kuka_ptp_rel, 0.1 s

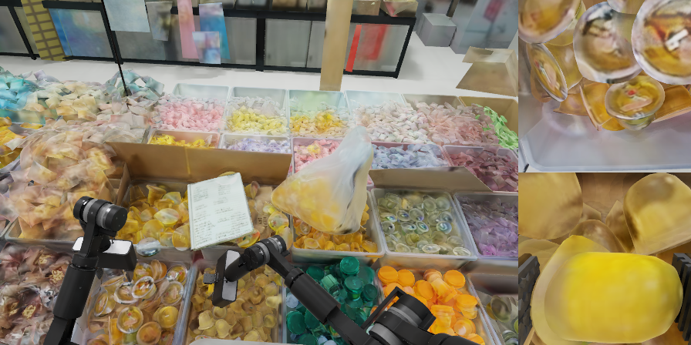R joints -50 111 49 -43 27 62 -53, 517 164 6, 16 44 -89, 98 -1 17, 53. L joints -111 -90 104 -109 -6 130 -15, 483 430 114, 0 1 -100, -3 -100 -1, 80. Camera -20 24 1006, 73 2 -68, 5 -100 3

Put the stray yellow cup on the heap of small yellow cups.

R: PTP_REL {A1 0.11, A2 0.25, A3 -0.07, A4 0.48, A5 -0.03, A6 -0.25, A7 0.05}
R: GRIP(45.7)
